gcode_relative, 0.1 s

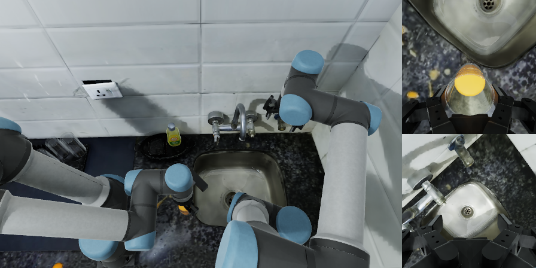R 332 -316 312, 1 -2 -100, -66 -75 1, 85. L 124 45 100, 0 0 -100, -77 -64 0, 62. Camera -137 -1 1042, 52 -3 -86, -6 -100 0

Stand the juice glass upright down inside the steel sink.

T2 G91 G1 X1.4 Y-3.9 Z11.4 A0.0 B0.0 C0.0 S46.0
